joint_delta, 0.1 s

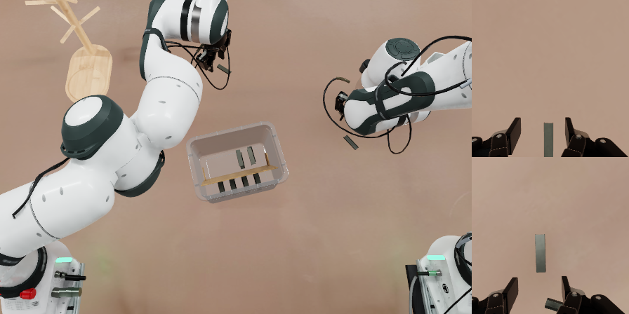R joints 46 16 -15 -146 19 162 49, 398 -307 30, 0 2 -100, -57 -82 -2, 55. L joints 109 -80 -112 -65 -70 105 -65, 614 91 25, 0 1 -100, 80 -60 -1, 56. Camera -93 20 1037, 36 1 -93, -1 -100 -1

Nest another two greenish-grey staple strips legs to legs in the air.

R496531507514507512497501 L515490491520496510499499
